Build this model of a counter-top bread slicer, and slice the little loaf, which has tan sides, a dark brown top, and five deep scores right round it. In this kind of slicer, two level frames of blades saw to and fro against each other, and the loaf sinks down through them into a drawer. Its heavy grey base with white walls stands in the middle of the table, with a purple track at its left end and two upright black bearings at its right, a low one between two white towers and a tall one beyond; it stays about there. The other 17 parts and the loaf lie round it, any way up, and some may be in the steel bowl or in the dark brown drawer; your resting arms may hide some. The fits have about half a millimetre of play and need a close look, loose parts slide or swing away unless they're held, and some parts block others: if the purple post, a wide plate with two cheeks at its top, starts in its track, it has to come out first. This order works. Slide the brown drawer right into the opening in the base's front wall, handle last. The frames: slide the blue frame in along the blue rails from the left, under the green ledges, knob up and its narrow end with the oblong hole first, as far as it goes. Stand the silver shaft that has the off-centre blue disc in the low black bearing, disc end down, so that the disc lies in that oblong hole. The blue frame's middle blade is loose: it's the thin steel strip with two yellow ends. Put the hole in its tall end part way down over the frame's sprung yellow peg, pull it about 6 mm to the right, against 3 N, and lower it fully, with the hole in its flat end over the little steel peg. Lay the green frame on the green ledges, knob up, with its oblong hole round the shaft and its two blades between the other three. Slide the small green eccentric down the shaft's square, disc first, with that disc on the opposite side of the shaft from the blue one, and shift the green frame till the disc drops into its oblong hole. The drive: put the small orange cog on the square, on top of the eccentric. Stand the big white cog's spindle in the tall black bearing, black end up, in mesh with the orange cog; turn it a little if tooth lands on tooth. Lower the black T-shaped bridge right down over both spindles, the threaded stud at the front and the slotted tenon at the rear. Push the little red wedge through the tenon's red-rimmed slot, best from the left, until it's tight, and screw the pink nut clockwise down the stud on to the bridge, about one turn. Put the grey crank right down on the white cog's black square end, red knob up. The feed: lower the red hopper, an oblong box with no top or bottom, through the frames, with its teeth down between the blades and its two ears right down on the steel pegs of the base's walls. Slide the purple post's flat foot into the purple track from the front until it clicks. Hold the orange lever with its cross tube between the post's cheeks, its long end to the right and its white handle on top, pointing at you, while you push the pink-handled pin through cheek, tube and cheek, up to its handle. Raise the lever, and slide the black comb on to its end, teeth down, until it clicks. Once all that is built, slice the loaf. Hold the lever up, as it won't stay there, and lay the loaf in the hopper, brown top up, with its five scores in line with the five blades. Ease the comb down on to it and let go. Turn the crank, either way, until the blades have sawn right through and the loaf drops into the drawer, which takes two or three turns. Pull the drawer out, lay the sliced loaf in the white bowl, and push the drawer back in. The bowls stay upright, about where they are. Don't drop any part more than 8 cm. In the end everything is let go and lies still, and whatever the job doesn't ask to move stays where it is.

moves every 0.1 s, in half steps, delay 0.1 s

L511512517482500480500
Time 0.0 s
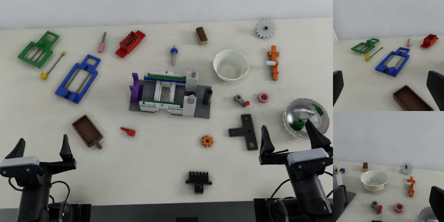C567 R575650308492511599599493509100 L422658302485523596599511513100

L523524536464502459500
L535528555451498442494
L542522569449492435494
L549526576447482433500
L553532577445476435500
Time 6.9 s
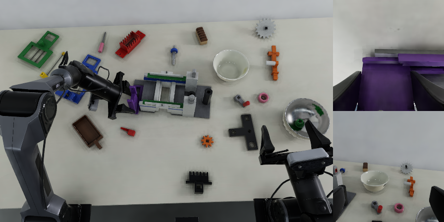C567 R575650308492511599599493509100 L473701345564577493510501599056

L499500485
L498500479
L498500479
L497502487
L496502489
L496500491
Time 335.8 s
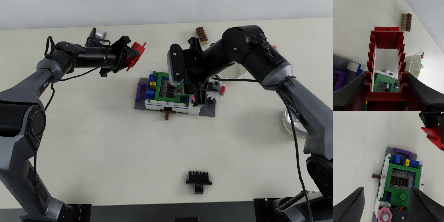C567 R506644335448584513489478597053 L476671371567562540555422529039

R461480500516472512500 L536446401432460446490
R481496504503492507500 L536446401432462446490
R489500506 L536446401432462446490
R490502506 L536446403432464446490
R493500505 L536446403432464446490
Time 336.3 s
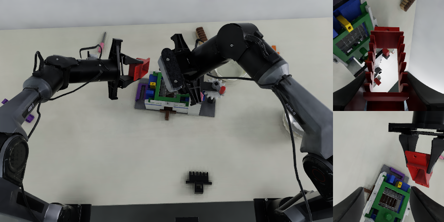C567 R500640334440580511473468591053 L483657351577553535513432572039

R495500503 L533446405432464446490
R497500503 L533446405430464446490
R499500504 L522466437451476461490
R499500504 L513488468472488478490
R499498504 L504504491490496492490
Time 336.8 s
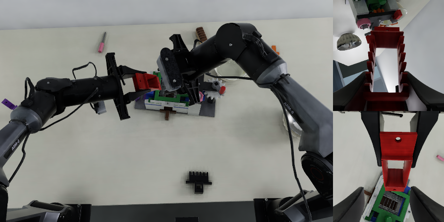C567 R499640334439579510473469591053 L490645334584540536477467592039

R501498504 L503508495495498497490
L503510495
L503508497
L500508498
L500506500
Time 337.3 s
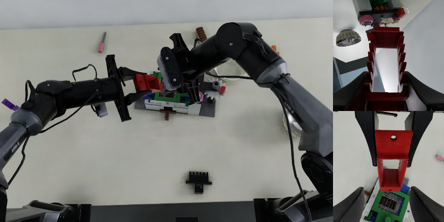C567 R499640334439579510474468591053 L490645333585539536475470592039

L500506500
hold
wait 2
R489514506502502502500
R479526510
R477530509501502504500
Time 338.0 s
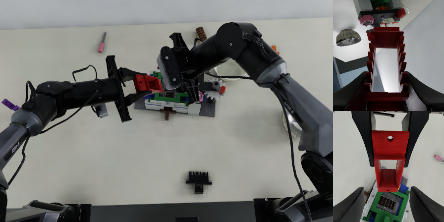C567 R498640335439578512475467591053 L490646333585539536475471592039

R479534504
R480530498
R481526494
R483524494
R485522493
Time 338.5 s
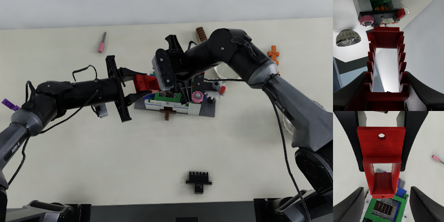C567 R495644337437577513477466591053 L490646333585539536475470592039

R485522493
R487524493
R487522493
R492516492
R493512492
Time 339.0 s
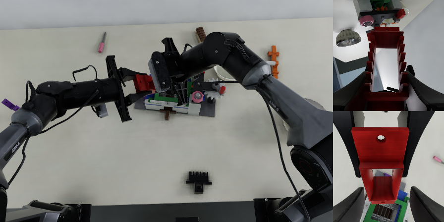C567 R493647338437577513477466591053 L490646333585539536475471592039

R496510491
R496510491
R498508491498498498460
R498508491498498498460
R497506495498500500461
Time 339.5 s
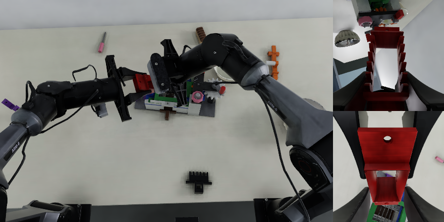C567 R492648337438577512476466591039 L490646334584540537474470592039

R499504496500500500463 L503498497
R499502496500500500463 L503498497
R498502498500500500463 L503498497
L503496497
L502496498
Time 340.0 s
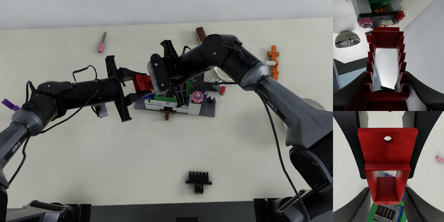C567 R492649337438577512477467591039 L490647334584540536474471592039

L502496498
L502496498
L502496498
L502496498
L502496498
L500496498
L500496498
L502496498
L502496498
L500496498
L500496498
R498498498500498500514 L500496498
R500498500500498500508
R500498500500500500506
R505498505 L494502507
R505498505 L492506510499494504490
R505498505 L492504510501494504490
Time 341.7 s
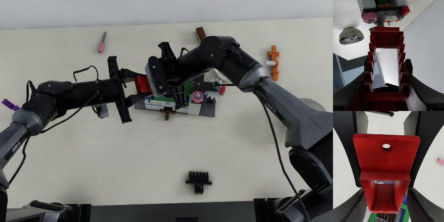C567 R491649336438577512475466591046 L491646332586538533477471593039

R501502504 L492504510
R497502503 L494504507
R495502503 L497502503
R495502503
R497502503500500500460
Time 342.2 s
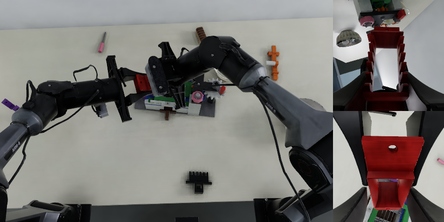C567 R491649336438577512475466591046 L490646333585540536475471592039

R497502503500500500460
R498504502498500498462
R496502499498500500462
R498502500498500500462
hold
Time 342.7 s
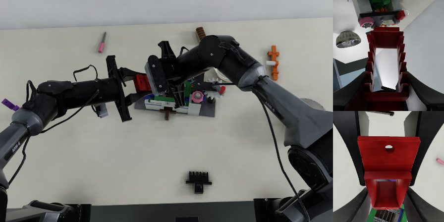C567 R491649337438577512476466591039 L490646334584540536475470592039

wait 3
L500498498498502498514
L500500498498502498510
L500498498498502498509
L500500500
R500494498
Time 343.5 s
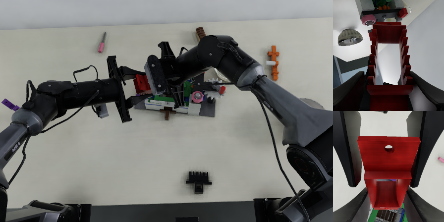C567 R491650337438578511476468592039 L491646333585539534476471593049

R500496498 L497502503
R500496498 L497502503
R500496498 L499502504
R502496500 L481494494
R502496500 L462488486
L445484480509504506500
L436490474516510512500
R508520512519484480490 L447512490539520527500
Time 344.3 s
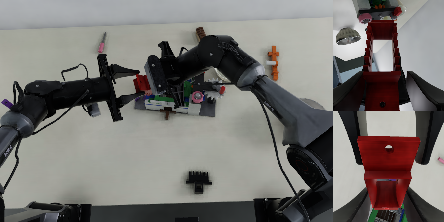C567 R491649337438577512476467591039 L484642332585538536476468592049

R517542526534468458490 L459532507559530538500
R524560540545456442490 L469544520574536545505
R528570549549454437490 L474550527578540546505
R528572551547452437490 L473552529580540546509
R527568553547452435490 L473552531582540547507
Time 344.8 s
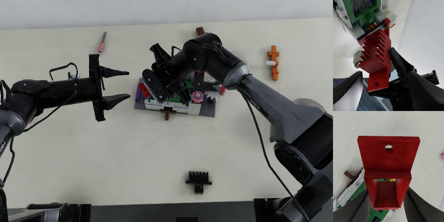C567 R495658342459589519445459572039 L476647334583543536506430571055

R527566555545450434490 L473552531582540547500
R527564555545450434490 L472552533582540547500
R526562557543448434490 L470550534580538546500
R524558560543448434490 L469548536580538546500
R517558553535454442490 L469548538580538544500
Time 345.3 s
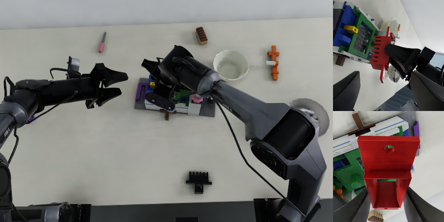C567 R501671350491592537409477535039 L471656340580547538544412516060

R513560544529462453490 L469548536580538544500
R509544526517476471490 L478536526555524530500
R503526515509486486490 L488522516529512519500
R500514508505494495490 L494514507507502508500
R497510505 L497512503
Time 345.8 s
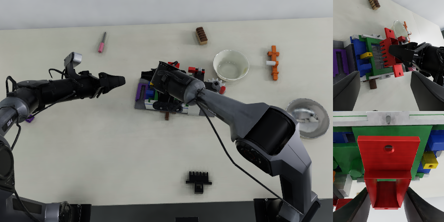C567 R504679356504587550401496514039 L467662346578547541561426471060

R497510503 L498512502
R497508503 L498512502
R500508502 L500510502
R502508500 L500506500
R500504500
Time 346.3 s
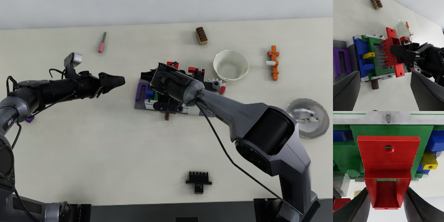C567 R503680357504586551401497512039 L466663346577548542562426472060

hold
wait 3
R500504502
R498510502
R498516502
R498514500
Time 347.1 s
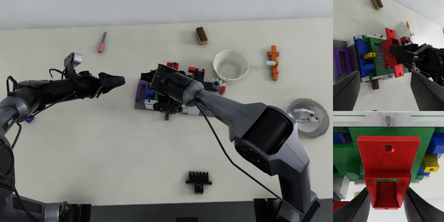C567 R503681357504586551401497512039 L466663346577549542562426472060

R500508500
R500504498
hold
hold
R500502498498498498490
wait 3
R500508500
R500516500
R500522500
R500524500
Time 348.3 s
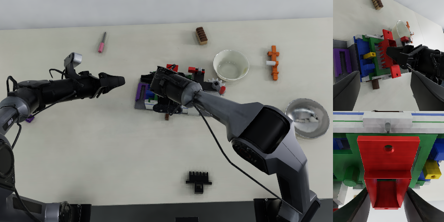C567 R503684357504586550401498512039 L466663346577549542562426472060

R500524502
R500522502
R500518502
R500516502
R500516502
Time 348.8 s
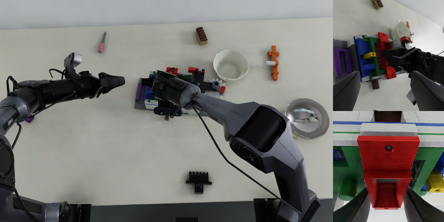C567 R503688357504586550401498511039 L466663346577549542562426472060

R500518502
R500512502
R500508500
R500508500
R500508500
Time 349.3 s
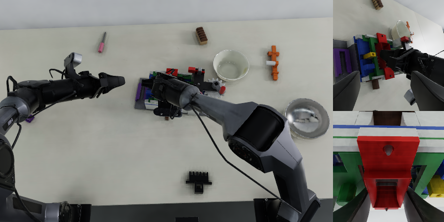C567 R503689357504586550401498511039 L466663346577549542562426472060

R500508500
R500508500
R500508500
R500508500
R498506500
R498506500
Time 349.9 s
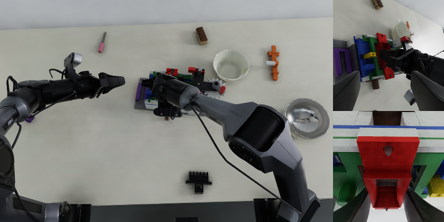C567 R503689357504586551401498511039 L466663346577549542562426472060

R498506500
R498506500
R498506500
R498504500
R498504500
R500504500
R500504500
R498504500
R498504500
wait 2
R498500500500500502514 L443512488503502515500
R498498500500500500507 L387522475503502531500
R498498500500500500505 L346528464503504544500
R504488499 L335526458504506548500
R505478495 L333522457503508550508
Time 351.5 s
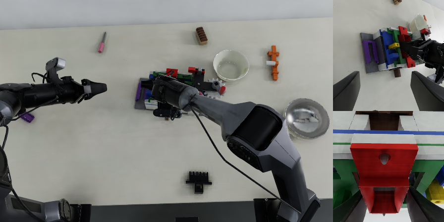C567 R502691357503586551401497510046 L448667343568560541573437472060

R505468489 L331520457503508550508
R505450479 L331518457501506551511
R505430466 L331518457499506551507
R503434470 L331522459497504553500
R502446480 L329526458497504553500
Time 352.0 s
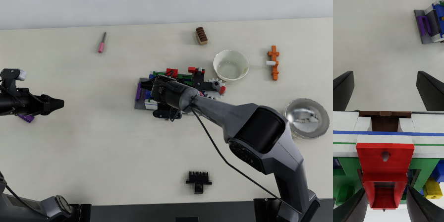C567 R502688355503586551401498510045 L413672334544580540589466469074

R505464489 L329542467493506550500
R506470491 L327554476494508548500
R506470493 L349572516493526543500
R506468493 L372584552494542538500
R507474495 L420560548496534526500
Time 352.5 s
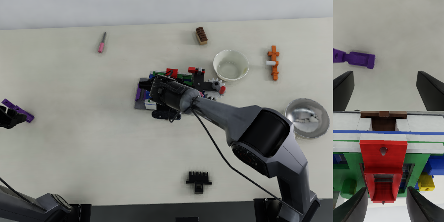C567 R501685353503586551401497510045 L381682331521592533592493461074

R506482499 L463530529499518514500
R504490501 L490508510501506506500
R502494502 L494500507
R500496502 L494500507
L497500505
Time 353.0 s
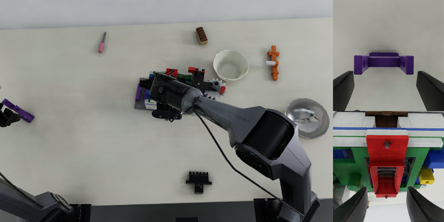C567 R502682352504586551401498511045 L374688335518594529587499450074

L497500505
hold
hold
hold
hold
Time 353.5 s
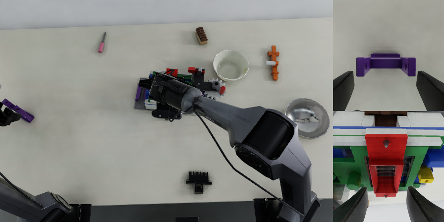C567 R502682353504586551401498511045 L374688336517594530587500450074

hold
L505518507
L505532513
L507534514
L510534510
L510532508
L511530506
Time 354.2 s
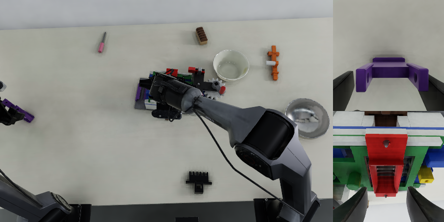C567 R502682353504586551401498511045 L374693338516594529586501450074

L511526505
L512522503
L510516500
L510516500
L510518500
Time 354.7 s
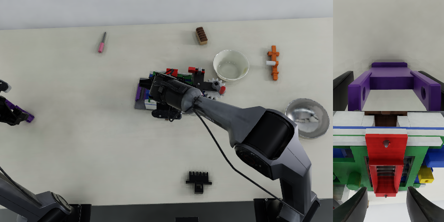C567 R502682353504586551401498511045 L375697339516594530586501450074

L510520502
L510514500
L509510498
L509506496
L509504496
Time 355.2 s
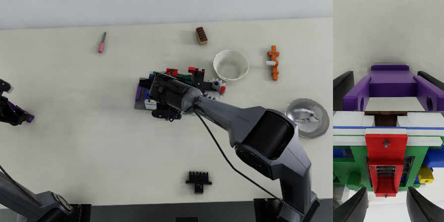C567 R502682353504586551401498511045 L375699340516594530586501450074

L509504496
L509504496
L507504497
L504502499
hold
hold
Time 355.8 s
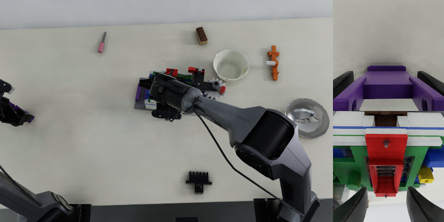C567 R502682353504586551401498511045 L376699340517594529587500450074

hold
L500500500500500500460
L500500500500500500460
L500500500500500500460
L498500500500500500460
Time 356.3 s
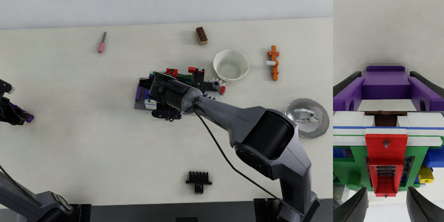C567 R502682353504586551401498511045 L376699340517594529587500450056

L498498500500500500460
L498500500500500500460
L498492500
L498484500
L498464500
L498446502
L498448502
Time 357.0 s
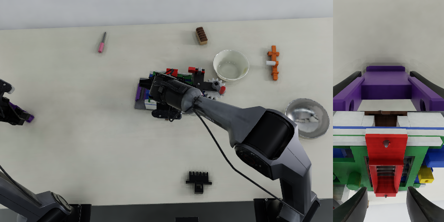C567 R502682353504586551401498511045 L376698340517594529587499450056

L497462503
L498476502
L498482502
L498482502
L498482502
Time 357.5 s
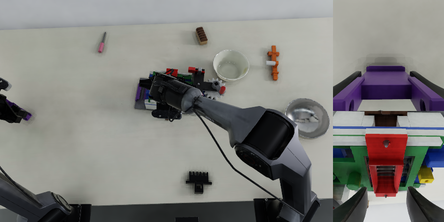C567 R502682353504586551401498511045 L376695340518594529587499450056

L496486501
L498490502
L500496502
hold
hold
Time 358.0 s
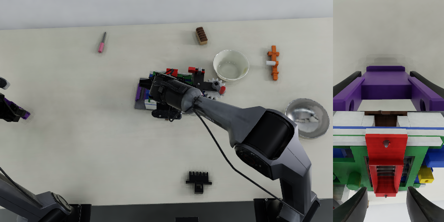C567 R502682353504586551401498511045 L376693340517594529586500450056

hold
R492498480492510527500 L555500502496518501490
R484496460484520554500 L610502504494536501490
R476498443480530573505 L653506501492552498490
R472500443476536581505 L668510498491556496490
R473504447478540581500 L667510496493558496490
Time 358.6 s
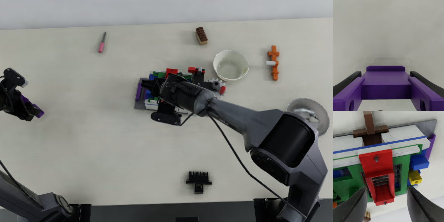C567 R500681345486588545406474522048 L392692342522595524576499435056

R472504449480542584500 L667508494494558499490
R471510453484546582511 L666508491494558499490
R473512457486548581511 L666508491497556497490
R474514461491554578506 L664508491497556497490
R474516461493556576500 L664508489498556498490
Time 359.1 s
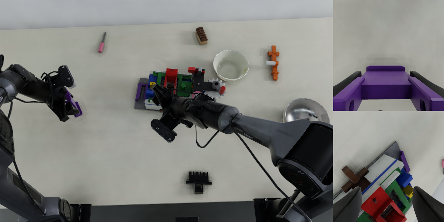C567 R495683334453577543442436551060 L427692343530595511543497410056

R478516462497564571500 L664506489500556498490
R485516466499570567500 L663506493503554497490
R491520467500572564500 L662508499503554497490
R497524467501574562500 L662514497503554497490
R504516480501552541500 L630522504502542498490
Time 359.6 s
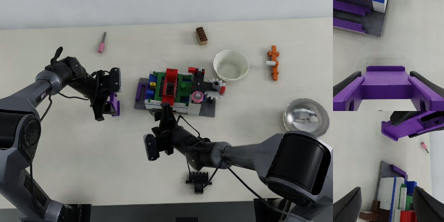C567 R488686325444553564501423564060 L462691343533594501505499400056

R511508496501530523500 L598526511500532498490
R513504507500514508500 L551524509498518500490
R511506505502508502500 L518520504498508500490
R511508505 L502516498
R511508505 L499514496
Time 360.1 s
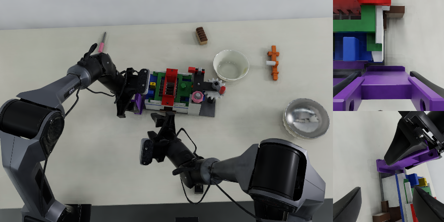C567 R488686323449545573522425562060 L478693345534594497488501401056

R508506502 L498514498
R506504501 L498514498
L498512498
L498506498
hold
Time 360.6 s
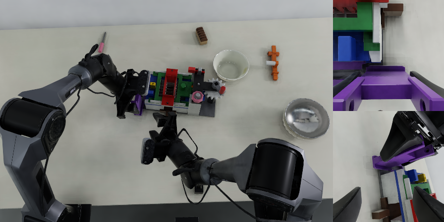C567 R490687324451545574523424561060 L478695344534594496487500401056

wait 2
L500508500500498502490
L500514500498496502490
L500518502
L500516502
L501510506
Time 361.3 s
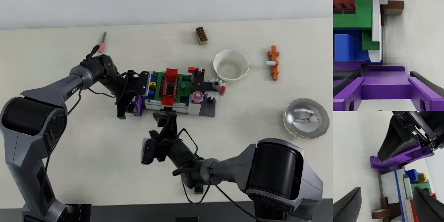C567 R490687324451545575523424561060 L478697344533594495487499401056

L502506511
L502502511
L504498509
L503498507
L501498506
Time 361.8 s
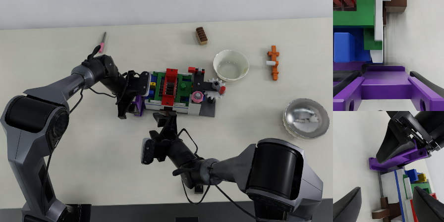C567 R490687324451545575523424561060 L478698345533594495487499401056

L503498505
L501498504
L501498504
hold
hold
hold
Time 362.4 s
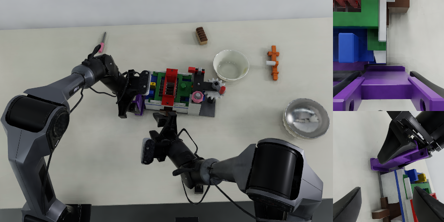C567 R490687324451545575523424561060 L478698346533594495488499401056

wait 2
L500502498500498500490
L498502498
L498504498
hold
L499502504
L500502508
L501502515
L502502519
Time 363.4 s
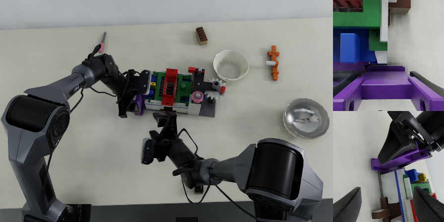C567 R490687324451545575523424561060 L478698346533594495488499401056

L500502518
L499502516502498500490
L500500518
L501500523
L500500518
